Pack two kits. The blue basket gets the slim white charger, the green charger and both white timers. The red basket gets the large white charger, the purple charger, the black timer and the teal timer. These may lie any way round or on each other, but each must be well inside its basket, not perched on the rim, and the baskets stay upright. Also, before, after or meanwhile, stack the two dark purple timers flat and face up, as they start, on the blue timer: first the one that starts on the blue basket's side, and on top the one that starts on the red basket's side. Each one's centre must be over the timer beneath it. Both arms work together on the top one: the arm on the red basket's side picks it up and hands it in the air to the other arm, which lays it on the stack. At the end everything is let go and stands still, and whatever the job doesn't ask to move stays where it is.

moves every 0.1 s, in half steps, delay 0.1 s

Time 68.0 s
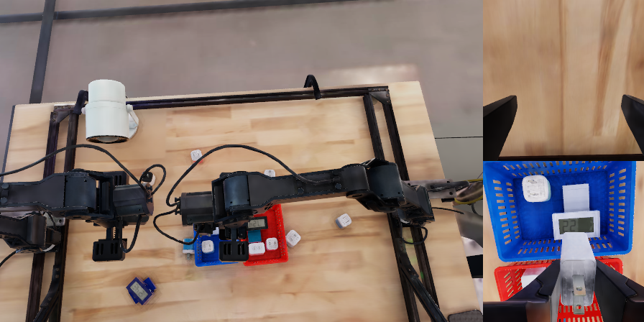C570 R492703284489599500496500600022 L429702286499600499504499400079

R478502468500496502490 L471498510
R476502462500494502490 L467498512
R485502479 L482498507
R489504485500498502490 L488498505
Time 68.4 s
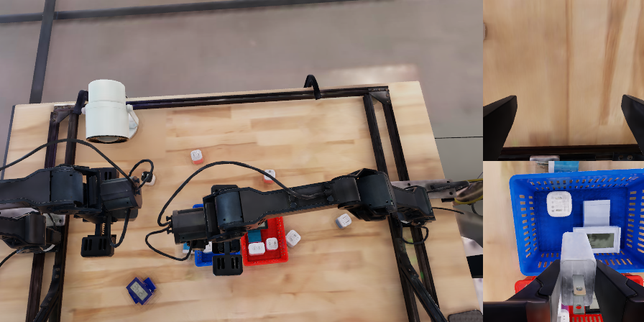C570 R488704279488599500493499600022 L424701287499600499504499400079

R489506483 L486500505
R489506483 L486500507
R489504485500498502490 L488500505
R493504489 L490498505
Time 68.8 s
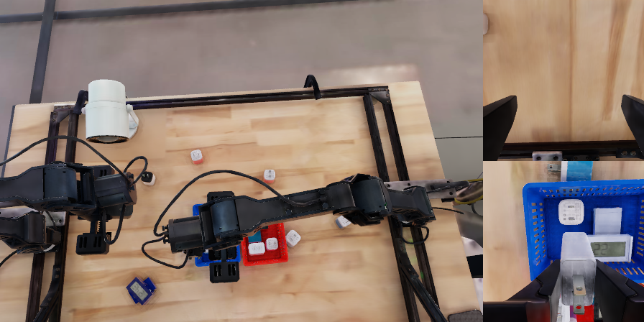C570 R486706276488599500492499600022 L422701288499600499505499400079

R495504490 L490498503
R495504492500498502490 L490500503
R494502494 L492500503
R494502494 L494500504
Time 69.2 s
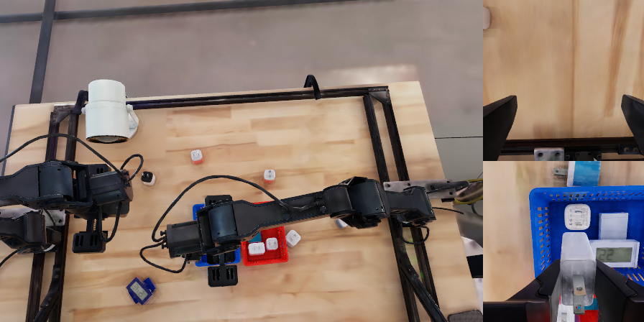C570 R485707274487599500491499600022 L420701289499600499504499400079

R495502492 L494500502
R496500496
hold
hold
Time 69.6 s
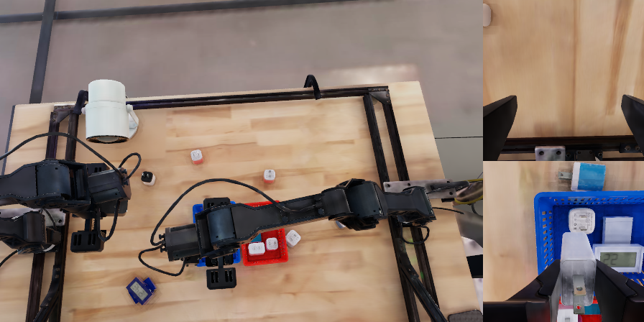C570 R484707273487599500491499600022 L419701290499600499505499400079

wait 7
R510510503503498492490
R520522505503498486490
R520542505503498484490
R512554503503498484490
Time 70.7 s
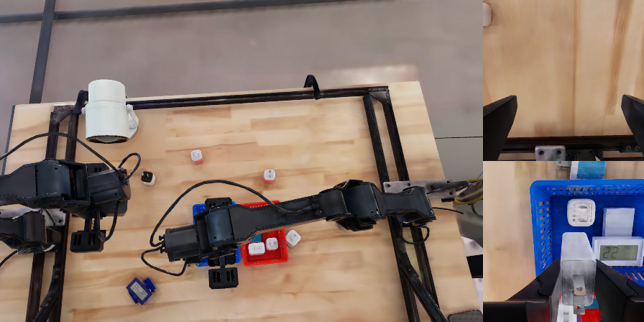C570 R487710274492600501490498600022 L419701290499600499505499400079

R502552502503500488490
R502542500503500492490
R500530500500500494490
R500526502
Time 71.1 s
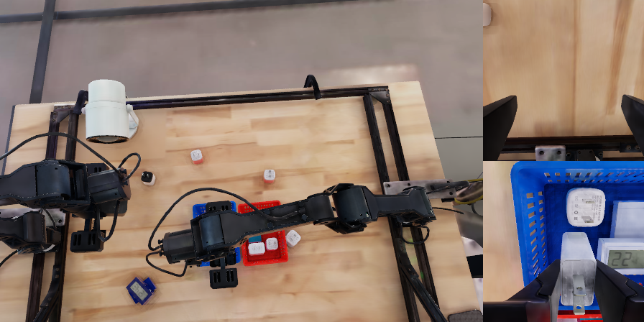C570 R487720274499600503489497599022 L419701290499600499505499400079

R500518500
R504514502502500496490
R500506500502500498514
R500502500500500498510
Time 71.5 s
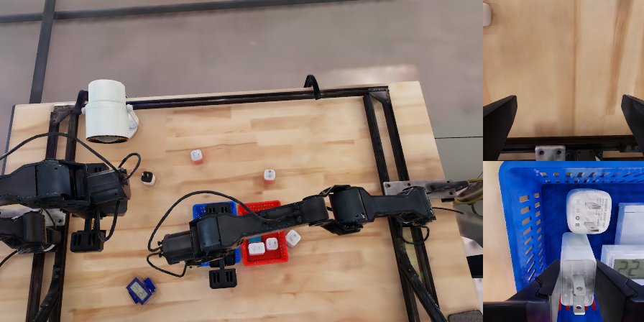C570 R487722274501600503490497599022 L419701290499600499505499400079

R500502500500500500508
hold
hold
hold
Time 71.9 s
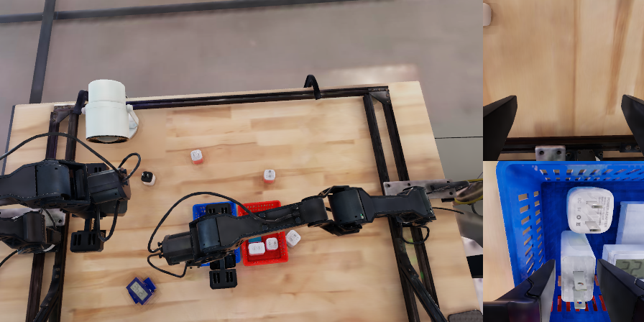C570 R488723274501600503489497599030 L419701290499600499504499400079

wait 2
R500486500500500502500
R500472500500500504500
R498452498497500508500
R500442500497500512500
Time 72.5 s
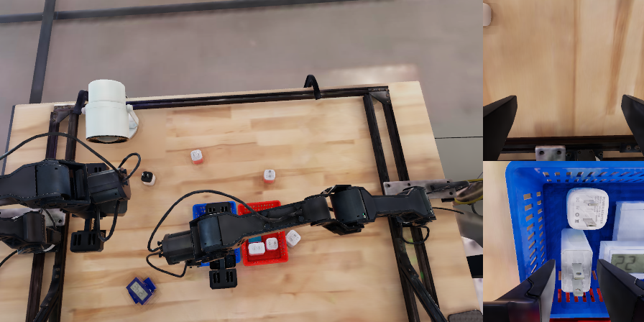C570 R488718274499600503490497599030 L419701290499600499504499400079

R502434500497500514500
R506436500497502512500
R510434501497502510540
R516436501497502508540
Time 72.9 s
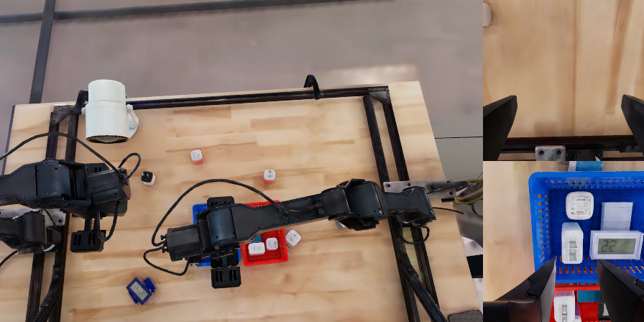C570 R488704274490600501491498600042 L419701290499600499504499400079

R528442502500502504538
R536446502500502500519
R546466501500502494507
R548484501501502490500
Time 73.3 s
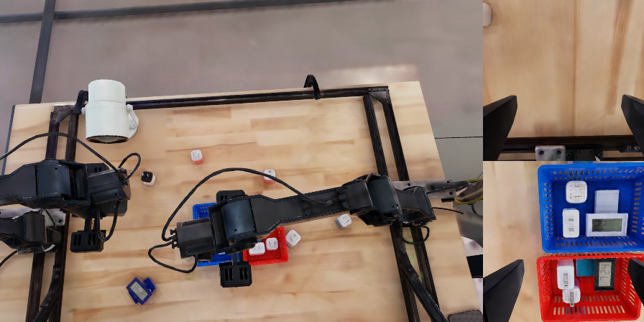C570 R494695275489599501492498600078 L419701290499600499504499400079

R542494503501502490500
R524496500500502494500
R518498499
R520500499500500496500
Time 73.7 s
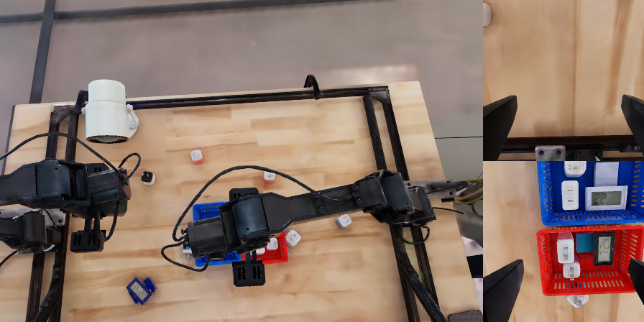C570 R501693275494600502493498600079 L419701290499600499504499400079

R520498501
R518498501502500498500
R516500501
R512500501500502498500
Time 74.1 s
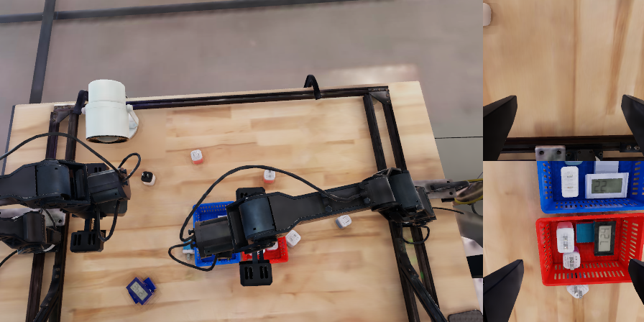C570 R505692275496600502493498600079 L419701290499600499504499400079

R510500499
R510500501500500498500
R512498501
R508500499
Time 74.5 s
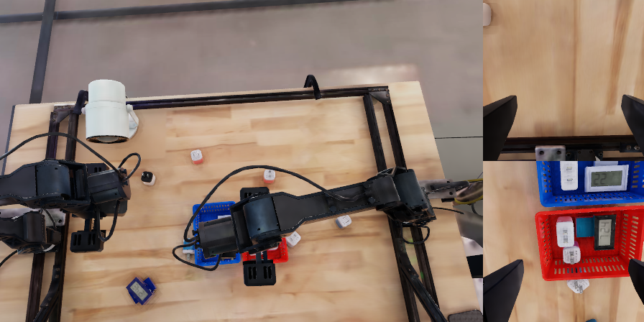C570 R506692275497600502494497600079 L419701290499600499504499400079

R504500500
hold
hold
hold
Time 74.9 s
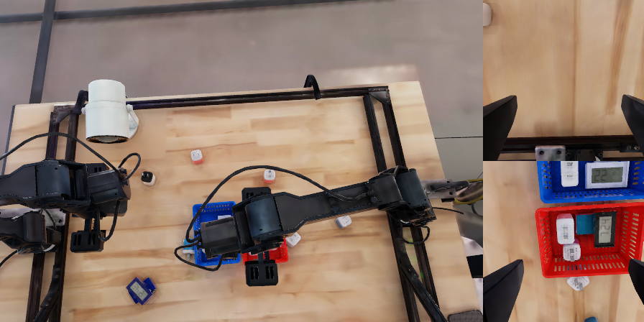C570 R507692275497600502494497600079 L419701290499600499504499400079

hold
hold
hold
hold
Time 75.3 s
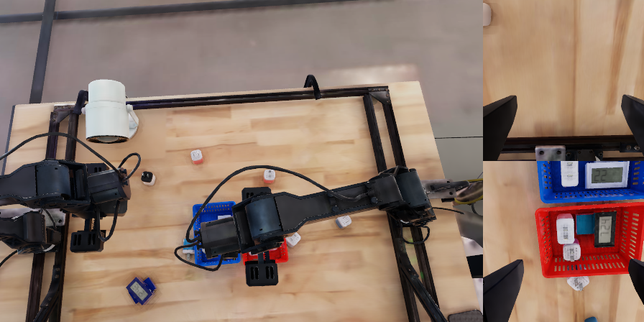C570 R507692275497600502494497600079 L419701290499600499504499400079

hold
hold
hold
hold
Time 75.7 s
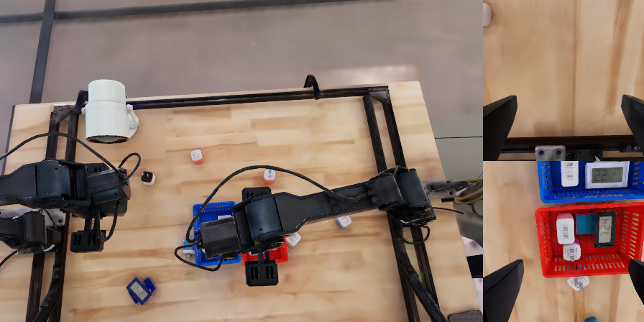C570 R507692275497600502494497600079 L419701290499600499504499400079

hold
hold
hold
hold
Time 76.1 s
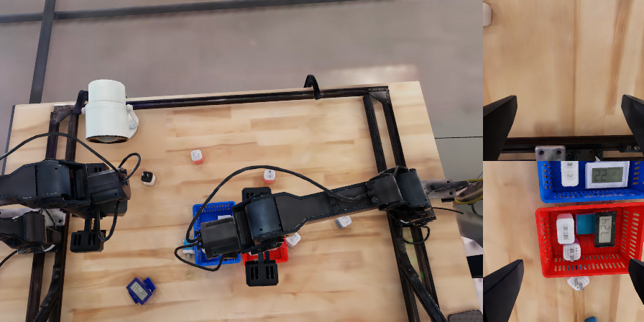C570 R507692275497600502494497600079 L419701290499600499504499400079

done
